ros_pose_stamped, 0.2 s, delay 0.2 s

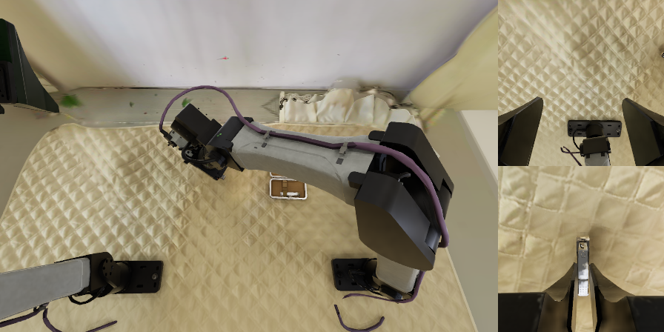R 267 99 35, 21 42 -88, 88 -47 -1, 12. L 276 359 308, 48 0 -88, 1 -100 0, 87. Camera 60 0 563, 39 -1 -92, -1 -100 1
right_pose: {position: {x: 0.2673, y: 0.0988, z: 0.0354}, orientation: {x: -0.833, y: -0.497, z: -0.204, w: 0.129}}
right_gripper: {position: 0.0119}
left_pose: {position: {x: 0.2757, y: 0.3591, z: 0.3083}, orientation: {x: 0.970, y: 0.004, z: 0.245, w: 0.001}}
left_gripper: {position: 0.0870}

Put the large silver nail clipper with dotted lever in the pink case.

right_pose: {position: {x: 0.2411, y: -0.0028, z: 0.0720}, orientation: {x: -0.769, y: -0.584, z: -0.209, w: 0.155}}
right_gripper: {position: 0.0000}
left_pose: {position: {x: 0.2756, y: 0.3591, z: 0.3083}, orientation: {x: 0.969, y: 0.004, z: 0.245, w: 0.002}}
